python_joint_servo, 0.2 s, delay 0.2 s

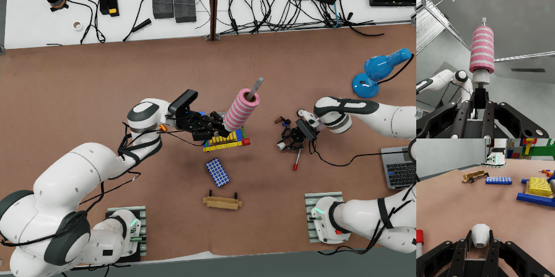R joints -30 37 32 -133 37 124 -151, 340 -323 22, -45 74 -49, 86 51 -2, 36. L joints -7 12 -23 -122 -107 80 100, 353 9 508, -39 -81 44, -67 58 47, 23. Camera 237 72 1203, 14 -1 -99, -7 -100 0
right.servo_j([-0.521, 0.654, 0.557, -2.320, 0.641, 2.167, -2.642])
right.gripper.move(0.036)
left.servo_j([-0.127, 0.208, -0.403, -2.129, -1.873, 1.390, 1.741])
left.gripper.move(0.023)

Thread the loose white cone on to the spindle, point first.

right.gripper.move(0.056)
left.gripper.move(0.000)
